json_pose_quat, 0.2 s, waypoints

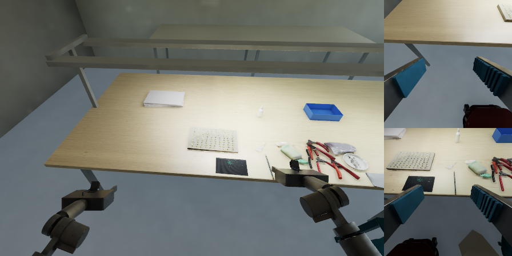R 522 -384 205, 75 -1 -66, -3 -100 -2, 74. L 465 384 143, 74 2 -68, 1 -100 -1, 74. Base. Camera 58 1 864, 74 1 -67, 1 -100 -1
{"right": {"position": [0.522, -0.384, 0.205], "rotation": [0.001, -0.912, 0.018, -0.410], "gripper": 0.074}, "left": {"position": [0.465, 0.384, 0.143], "rotation": [0.008, -0.916, -0.003, -0.402], "gripper": 0.074}, "base": [0.000, 0.000, 0.000]}

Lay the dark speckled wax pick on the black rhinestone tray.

{"right": {"rotation": [0.001, -0.912, 0.019, -0.410]}, "left": {"position": [0.465, 0.384, 0.144]}, "base": [0.010, -0.003, 0.015]}
